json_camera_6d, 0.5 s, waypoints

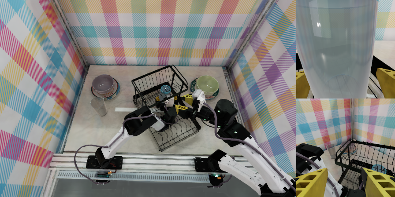R 146 18 700, -82 -40 41, 57 -66 49, 51. L 118 -8 1040, -9 -81 57, 100 -8 4, 93. Camera 962, -1 -53 -85
{"right": {"position": [0.146, 0.018, 0.700], "rotation": [-0.076, -0.635, -0.769, 0.573, -0.659, 0.488], "gripper": 0.051}, "left": {"position": [0.118, -0.008, 1.040], "rotation": [-0.007, -0.575, -0.818, 0.996, -0.076, 0.045], "gripper": 0.093}}

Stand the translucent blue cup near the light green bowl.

{"right": {"position": [0.146, 0.017, 0.699], "rotation": [-0.075, -0.626, -0.777, 0.582, -0.660, 0.475], "gripper": 0.050}, "left": {"position": [0.110, -0.013, 1.051], "rotation": [0.012, -0.580, -0.815, 0.993, -0.088, 0.077], "gripper": 0.066}}
